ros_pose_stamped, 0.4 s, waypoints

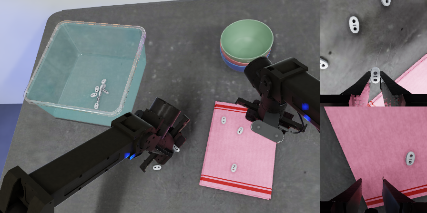R 358 -144 57, 0 -1 -100, 48 88 -1, 25. L 296 93 55, 22 -23 -95, 66 -68 32, 11. Camera 2 -7 844, 47 17 -87, 7 -99 -15
right_pose: {position: {x: 0.3582, y: -0.1444, z: 0.0569}, orientation: {x: -0.250, y: -0.968, z: 0.004, w: 0.001}}
right_gripper: {position: 0.0253}
left_pose: {position: {x: 0.2964, y: 0.0931, z: 0.0547}, orientation: {x: 0.914, y: 0.373, z: 0.058, w: 0.150}}
left_gripper: {position: 0.0110}

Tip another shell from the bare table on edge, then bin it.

right_pose: {position: {x: 0.3583, y: -0.1444, z: 0.0567}, orientation: {x: -0.250, y: -0.968, z: 0.004, w: 0.001}}
right_gripper: {position: 0.0264}
left_pose: {position: {x: 0.3157, y: 0.0181, z: 0.1055}, orientation: {x: 0.819, y: 0.329, z: 0.174, w: 0.437}}
left_gripper: {position: 0.0000}
